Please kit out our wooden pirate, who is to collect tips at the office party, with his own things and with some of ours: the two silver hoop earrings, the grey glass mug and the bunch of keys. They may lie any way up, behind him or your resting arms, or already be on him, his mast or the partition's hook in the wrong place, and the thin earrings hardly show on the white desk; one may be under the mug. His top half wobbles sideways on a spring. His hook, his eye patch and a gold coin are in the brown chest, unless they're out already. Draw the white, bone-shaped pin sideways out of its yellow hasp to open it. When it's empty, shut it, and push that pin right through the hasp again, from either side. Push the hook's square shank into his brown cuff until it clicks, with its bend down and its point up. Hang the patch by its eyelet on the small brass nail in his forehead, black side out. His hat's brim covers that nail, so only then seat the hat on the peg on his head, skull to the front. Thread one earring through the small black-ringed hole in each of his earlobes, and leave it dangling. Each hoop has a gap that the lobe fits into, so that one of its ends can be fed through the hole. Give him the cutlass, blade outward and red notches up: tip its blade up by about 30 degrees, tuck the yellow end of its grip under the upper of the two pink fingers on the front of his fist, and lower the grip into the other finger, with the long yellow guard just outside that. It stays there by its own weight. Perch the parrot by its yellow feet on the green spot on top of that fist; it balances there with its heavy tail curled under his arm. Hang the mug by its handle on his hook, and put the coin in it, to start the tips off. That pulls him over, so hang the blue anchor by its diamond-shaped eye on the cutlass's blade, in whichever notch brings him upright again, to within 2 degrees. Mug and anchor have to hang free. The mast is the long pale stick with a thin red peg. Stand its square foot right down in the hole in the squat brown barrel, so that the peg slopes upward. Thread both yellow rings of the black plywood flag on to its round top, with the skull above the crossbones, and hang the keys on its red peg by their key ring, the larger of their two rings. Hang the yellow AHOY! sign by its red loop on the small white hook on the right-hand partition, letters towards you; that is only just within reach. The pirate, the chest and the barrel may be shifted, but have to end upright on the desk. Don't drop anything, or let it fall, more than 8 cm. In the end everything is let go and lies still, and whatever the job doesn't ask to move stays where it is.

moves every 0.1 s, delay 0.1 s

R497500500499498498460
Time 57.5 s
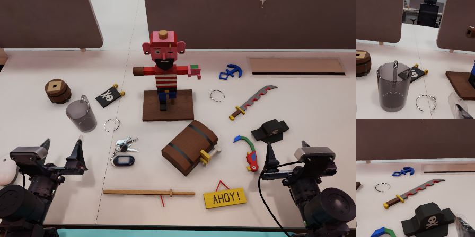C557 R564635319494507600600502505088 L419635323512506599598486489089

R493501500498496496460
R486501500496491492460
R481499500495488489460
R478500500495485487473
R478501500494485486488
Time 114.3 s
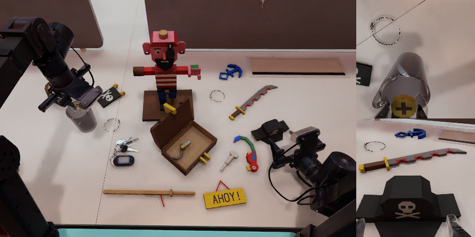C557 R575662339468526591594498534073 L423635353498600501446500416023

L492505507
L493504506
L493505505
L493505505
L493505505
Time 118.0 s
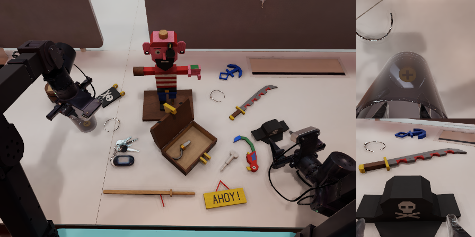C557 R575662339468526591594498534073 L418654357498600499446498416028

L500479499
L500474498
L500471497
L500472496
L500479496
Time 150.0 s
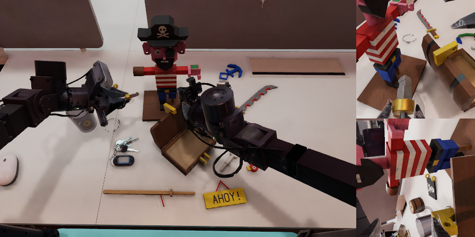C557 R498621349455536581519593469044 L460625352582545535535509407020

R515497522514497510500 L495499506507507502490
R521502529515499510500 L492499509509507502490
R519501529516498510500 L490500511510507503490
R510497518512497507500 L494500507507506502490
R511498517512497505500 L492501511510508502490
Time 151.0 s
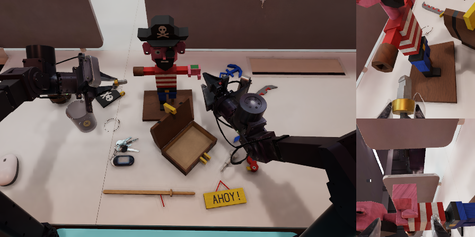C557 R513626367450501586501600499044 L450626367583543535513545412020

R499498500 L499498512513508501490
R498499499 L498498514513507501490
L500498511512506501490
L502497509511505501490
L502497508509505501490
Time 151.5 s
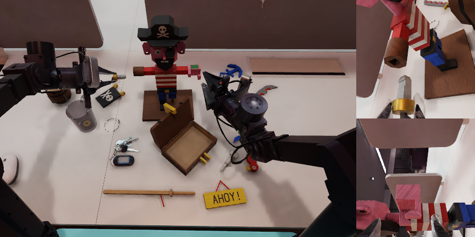C557 R513625368450500586501600501044 L450626372584540536505560420020

L502497507508504500490
L503498505506504500490
L503498505507504500490
L503498505507504500490
L503497503505503499490
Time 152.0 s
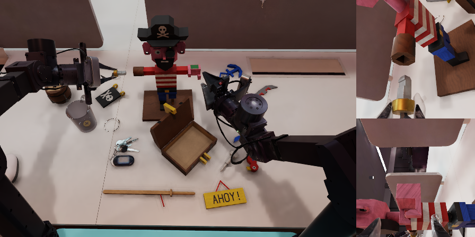C557 R512625367449500586501600501044 L450625375584539537501568427020

L503497501502503499490
L503498499
L503499498
L503500497
L503500498
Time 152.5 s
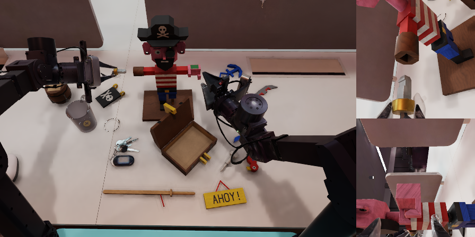C557 R512625367449500586501600501044 L450625376585538537499571429020

L502500498
hold
hold
hold
hold
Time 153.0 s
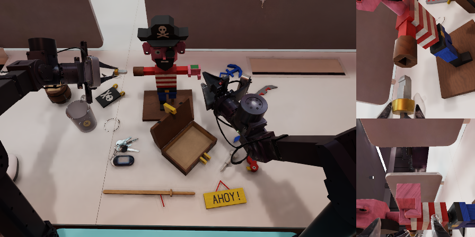C557 R512625367449500586501600501044 L450625376585537536499571429020

R497500506 L503500501501500499490
R494500511 L506500501501501498490
R491499515 L508500501
R491499515 L507502501500501498490
R492500513 L506502501
R495500509 L504502501499500498490
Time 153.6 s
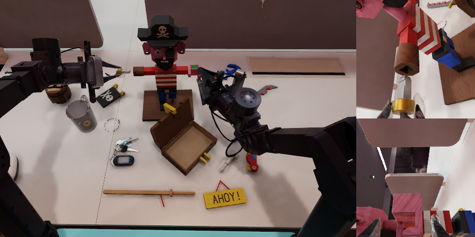C557 R509625373448499586501600502044 L453625376587535535499572430020

R497500508 L502502501
R497500509 L500502501
R497500509 L500502500
R498500506
R499500506
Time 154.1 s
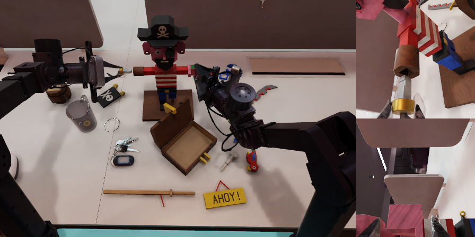C557 R507625376448499585501600501044 L454625376587534535500571430020

R498500507
R498500507
R499500504
R500500502
R501500502
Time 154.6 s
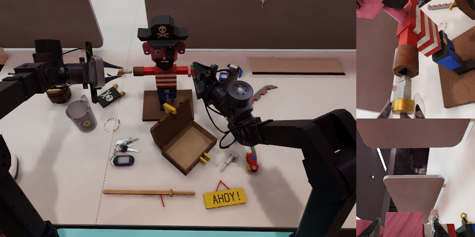C557 R506625378448499586501600501044 L454625376587534535500571430020

R501500502
R501499502
hold
hold
hold
hold
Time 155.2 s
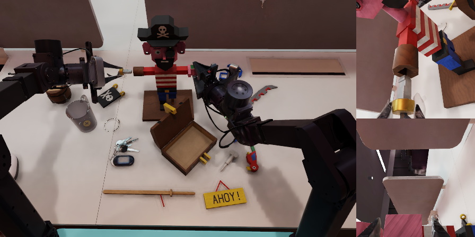C557 R506626378449500586502600501044 L454625376587534535500571430020

R500499500500499501460
R500500500500499501460
R499500499500499501468
R499500499500499501474
R499500499500499501474
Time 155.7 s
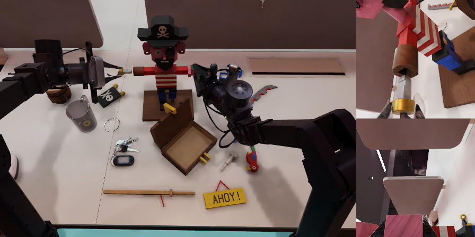C557 R506626378449500586501600501027 L454625376587534535500571430020

R499499499500499501474
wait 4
L502500500
L504500501
L506500501501500501490
L506500501
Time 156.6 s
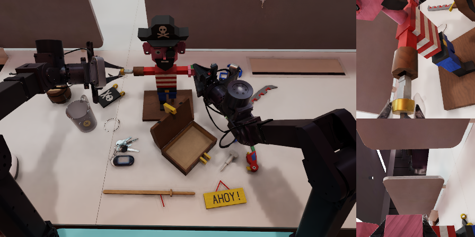C557 R506626378449500586501600501027 L455625376588534534500571430020

L506500501
L505499501
L503499501
hold
hold
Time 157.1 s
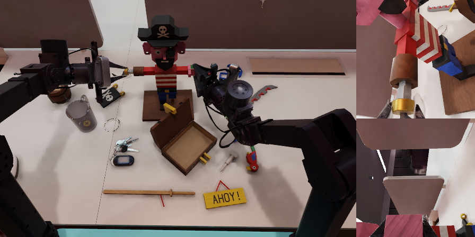C557 R506626378449500586501600501027 L458625376588534534500571430020

hold
hold
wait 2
L501500500501501500490
L504500500
L506499500
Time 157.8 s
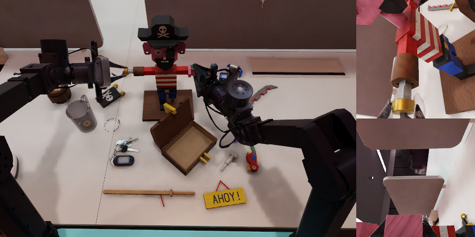C557 R506626378449500586501600501027 L458625376587534535500572430020

L508500500
L509500500
L509500500
R498500500 L508499500
R497500500 L509499500
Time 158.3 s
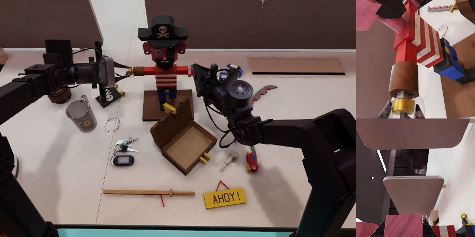C557 R506626378449500586501600501027 L461625377587534535499572431020

R496500500 L509499500
R494500500 L507499500
R494499500 L506500500
R495500500 L506499500
R495500500 L506499500
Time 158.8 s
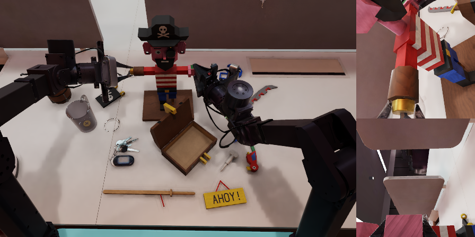C557 R506626378449500586501600501027 L462625377587535535500572430020

R494500500 L506499500
R495500500 L506499500
R495500500 L506500500
R495500499 L506500499
R495500499 L505500499
R495500499 L505500499
R495500499 L506500499
R495500499 L506500499
R495500499 L505500499
R495500499 L506500499
R495500499 L506500499
R495500499 L506500499
R495500499500499499517 L505500499501502499515
R495500499500499499517 L506499499501502499515
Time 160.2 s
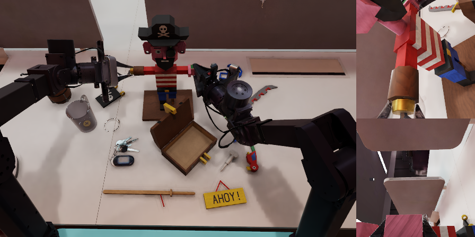C557 R506626378449499586500600501028 L462625377587534536500572431022

R496500499500499499515 L505500499501502499512
R507505504499503498500 L503504496497501499500
R509505505499504498500 L503505495497501500500
R506505503499503499500 L503505496497501500500
R504504502 L503505496497501500500
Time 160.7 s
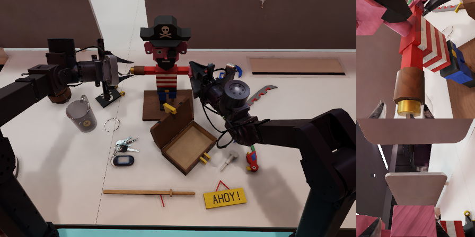C557 R503624378447498585500600502043 L463623378587533537500574433033

R506503497 L497503495
R509503493 L491500494
R512499488500501501500 L484497492
R513495484 L475492496500498500500
R511495483 L473489495
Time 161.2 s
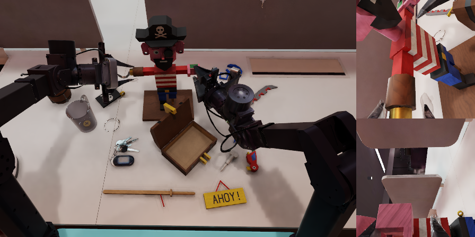C557 R507627375449501586501600500043 L462625375588534533498571430034

R509496484 L474490497502497501500
R507496486 L477491498503497501500
R505495489 L480492499503498501500
R504495491 L481492500503498501500
R502496494 L484493502503498501500
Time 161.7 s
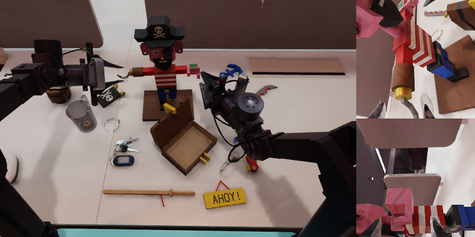C557 R512627369450500586501600500043 L455623372588535532499570429034

R502496494 L485491502503497501500
R502496493 L484491502503497501500
R503496492 L483491501503497501500
R502496493 L483492502503498501500
R501496495 L486492503503498501500
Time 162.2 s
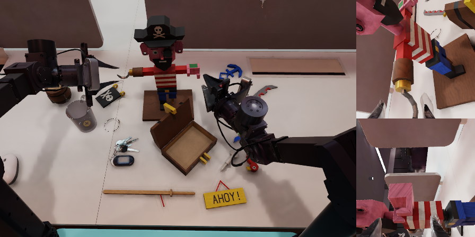C557 R513627366450500586501600500043 L452622370588535533499570428034

R500496497 L489493503503498500500
R499496498 L490495504503498500500
R499496498 L490495504503497501500
R499496498 L490495504503497501500
R499498499 L490496505503497501500
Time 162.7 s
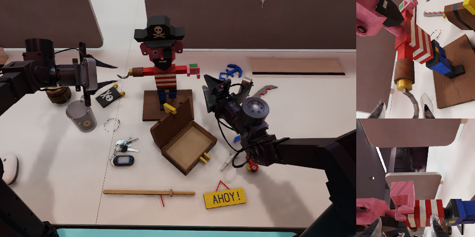C557 R513626365449499586500600501043 L451621370588534533499571429034

L492497504502498501500
L495498502
L497499501
hold
hold
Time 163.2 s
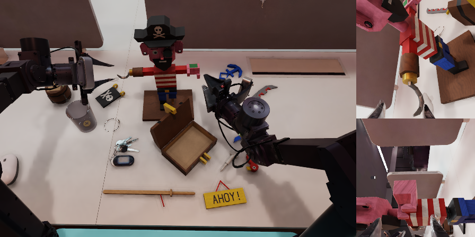C557 R513625365449499586500600501043 L449620371587534535500572430034

hold
R497499497499499497484 L498500502499498503487
R494498495499498494484 L498499503497497505487
R490498490500497488491 L497502502493496509492
R487498487501496483500 L495505501490495512500
R487498486501495480500 L495513497486495514500
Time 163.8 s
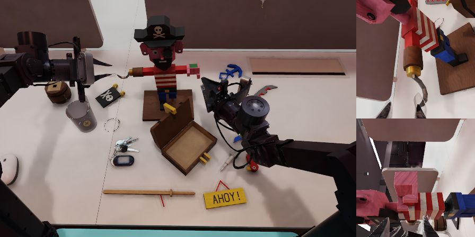C557 R511625363446504584509600501029 L448619372582543537497569428021

R489499487501495478500 L495520494484495515500
R492502487501495477500 L495525491483495515500
R494503488501495477500 L494526489483495514500
R496504489501496477500 L494528488483496514500
R497503490501496477500 L494529486483496515500
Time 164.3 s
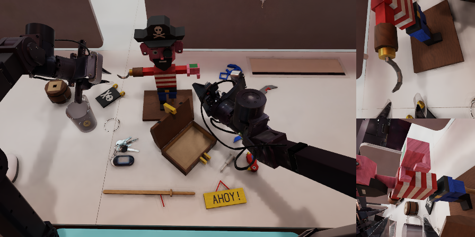C557 R506624355442522579542591506029 L445628370565570529489547413021

R499504492501496480500 L494530485483496515500
R500504494501496483500 L494530484483496515500
R500504495501497486500 L493530485484496516500
R500501497502498489500 L492531485485497517500
R501500498502498491500 L491531488487497518500
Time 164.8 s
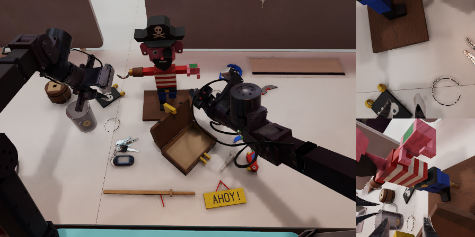C557 R504625352443534575562578511029 L442641363543589514484522404021

R501500498501498491500 L491531491488497519500
R499500496502496488500 L492529495490498517500
R498500495502495485500 L493527498493498515500
R497501494503493482500 L494522500495499512500
R497502493503492480500 L496518502497499510500
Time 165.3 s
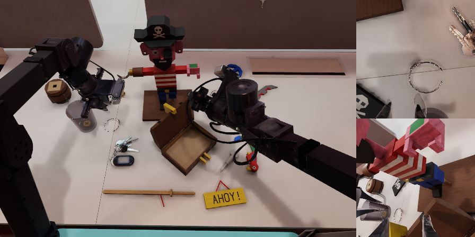C557 R503625350444541572572568517029 L439652362521598503482507402021

R496503492503490480500 L498517503497499509500
R495503492503489480500 L498517504498499508500
R494505493503489480500 L499512502498499505500
R494505492504488480500 L499506501
R494505493504487481500 L500503500
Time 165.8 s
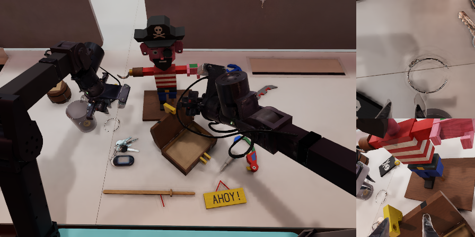C557 R500625346446554564584542535029 L438658364510599501482503402021

R493503493504487482500 L500503498
R492504493504486482500 L500504497
R493504493504486483500 L500504497
R497504496503491488500 L500503498
R497503496503491490500 L500502498
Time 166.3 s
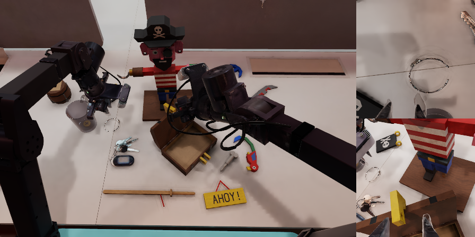C557 R496626343447563557581520555029 L438658363510600501483502402021

R496502497503490489500
R496501497503490490500
R495502496503489489500
R494503496504487488500
R495503496503489490500
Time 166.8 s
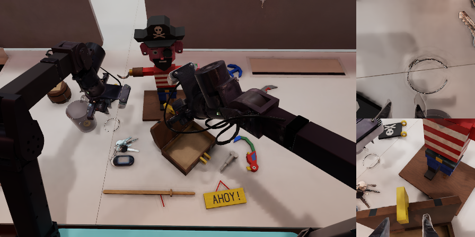C557 R494626343448567552575506566029 L438658363510600500483502401021

R498503497502492492500
R499502498501495495500
R500501499500497498500
hold
hold
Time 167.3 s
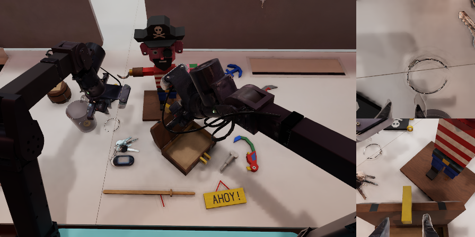C557 R493627342448570549568499573029 L438658363510600500483502401021

hold
hold
R497505502
R494509505
R491512508
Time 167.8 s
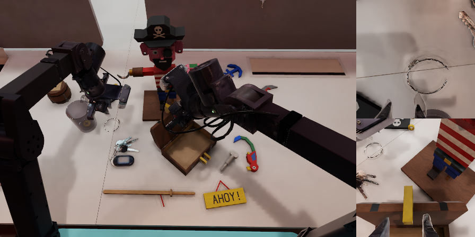C557 R492628342448571548568499574029 L438658363510600500483502401021

R490510510
R491508510
R493505507
R495503505
R495503505
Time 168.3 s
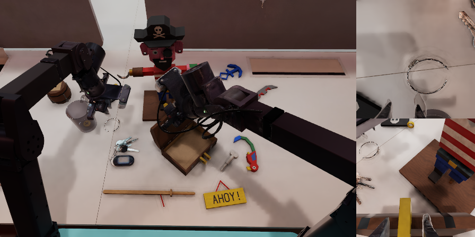C557 R489634346449571548568499574029 L438658363510600500483502401021

R495503505
R496502504
R496501504
R496502505
R496502504
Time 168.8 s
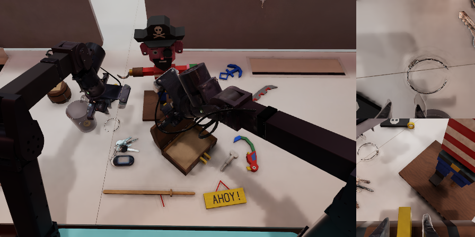C557 R487636347448571548567499574029 L438658363510600500483502401021

R498501503501501500495
R499498502501501500495
R500498502501501500490
R500499502501501500490
R500499502501501500490
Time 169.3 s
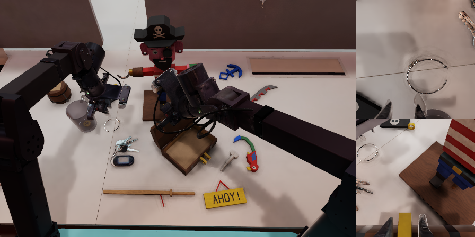C557 R487636348448571548567499574019 L438658363510600500483502401021

R500499501501501500491
R500500501500501500493
R500500501500500500494
R501500501500500500495
R500500500500500500495
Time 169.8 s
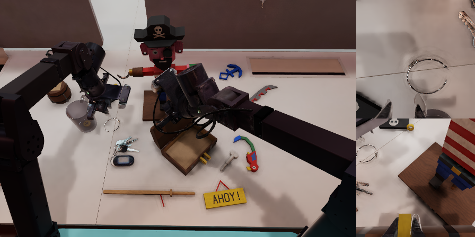C557 R487636348449570549568499574010 L438658363510600500483502401021

R500500500500500500505
hold
hold
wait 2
R506499495
R511497489
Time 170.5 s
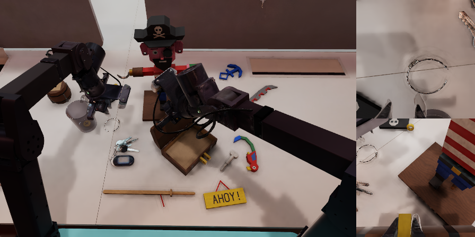C557 R487636348448570549568499573010 L438658363510600500483502401021

R521497480499500499500
R528498473498500498500
R520500480498499498500
R520505480497499498500
R524509476498499498500
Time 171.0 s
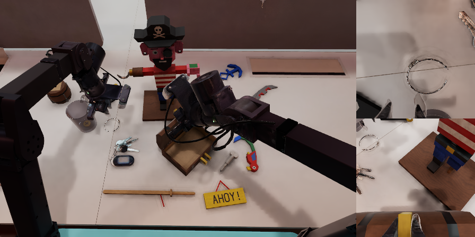C557 R495634340449570549568499573010 L438658363510600500483502401021

R520509480497499497500
R520513481497500497500
R524519476497500497500
R520517481497500497500
R515517485497499497500
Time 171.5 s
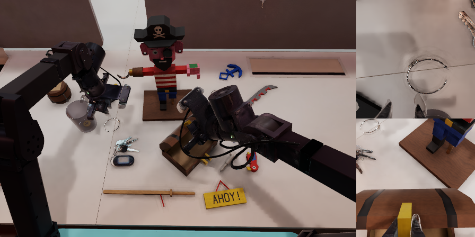C557 R503637332449571549568498573010 L438658363510600500483502401021

R515519486497499496500
R519527482496500495500
R520532481495500495500
R520540480495500495500
R520546481495500494500
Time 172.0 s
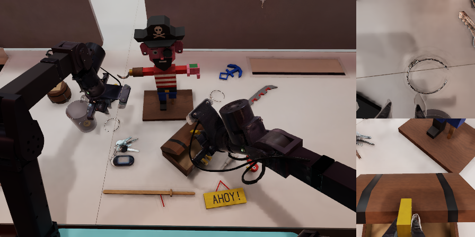C557 R509643327449570549568498573010 L438658363510600500483502401021

R516543485495500494500
R511533490496499496500
R506522494
R504519496
R503513497499500499516
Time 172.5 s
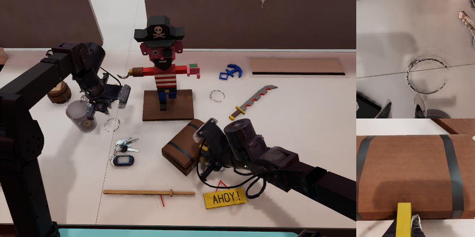C557 R514658322452575546568499574010 L438658363510600500483502401021

R502508497499500499516
R501503498500500499511
R501502498
R501502498
R501502498
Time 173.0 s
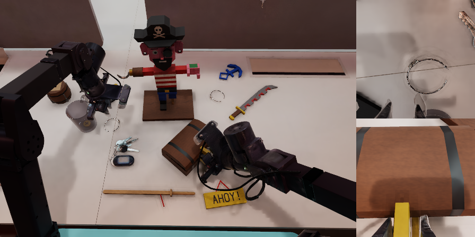C557 R515659322453575546568498573024 L438658363510600500483502401021

R501502499
R500493500
R499485500
R494480505
R490481509
